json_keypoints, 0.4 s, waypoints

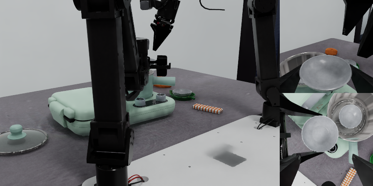R 265 -52 247, 22 18 -96, 67 -74 2, 87. L 284 -11 193, 70 -72 -1, -72 -70 0, 77. Camera -440 593 361, 75 -61 -27, -63 -78 0
{"right": {"points": [238.1, -73.3, 361.5, 229.0, -12.4, 245.5, 300.9, -91.2, 247.6]}, "left": {"points": [200.4, 75.6, 194.5, 248.9, -44.4, 193.0, 318.9, 23.4, 193.0]}}

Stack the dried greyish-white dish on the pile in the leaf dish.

{"right": {"points": [255.3, -38.2, 354.7, 239.9, 15.9, 235.8, 315.5, -60.8, 240.0]}, "left": {"points": [200.4, 75.7, 194.6, 253.3, -40.1, 193.1, 314.4, 19.1, 193.0]}}
